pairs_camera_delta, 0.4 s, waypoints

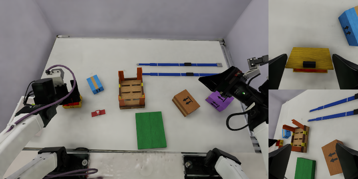R 298 -33 565, -45 -62 65, 74 14 65, 91. L -326 25 695, -9 -35 93, 99 -11 6, 92. Camera 706, -1 -45 -89

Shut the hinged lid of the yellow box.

R: position x=+0 y=+0 z=+0 rotation rx=+0.0 ry=+0.0 rz=-0.1 grip=+1 | L: position x=+1 y=+9 z=-20 rotation rx=-2.5 ry=+0.0 rz=+0.1 grip=+1
